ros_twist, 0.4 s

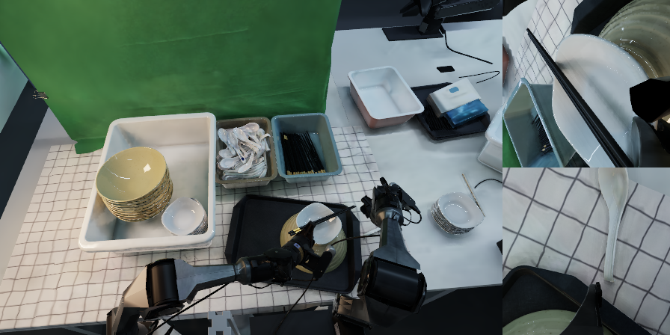R 236 -442 116, 11 -25 -96, -91 -42 0, 71. L 201 -221 130, 53 -51 -68, -52 44 -73, 3. Camera -129 -47 990, 57 -2 -82, -7 -100 -3

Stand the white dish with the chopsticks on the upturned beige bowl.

right_twist: {linear: {x: 0.000, y: 0.000, z: 0.000}, angular: {x: 0.00, y: 0.00, z: 0.00}}
right_gripper: {position: 0.070}
left_twist: {linear: {x: -0.001, y: -0.001, z: -0.020}, angular: {x: 0.00, y: 0.00, z: 0.00}}
left_gripper: {position: 0.000}
